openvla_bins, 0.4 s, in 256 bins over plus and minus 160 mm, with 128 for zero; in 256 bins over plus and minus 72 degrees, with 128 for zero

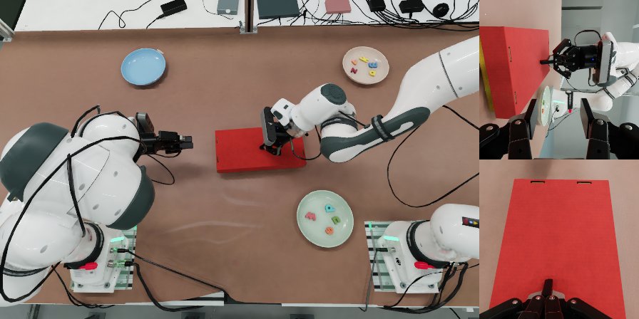R 89 -46 927, -45 35 82, -9 -93 35, 0. L -172 -58 856, 99 -4 12, 10 -34 -94, 49. Camera 938, -2 -33 -94

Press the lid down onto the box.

127 128 128 128 128 128 0 128 128 128 128 128 128 143
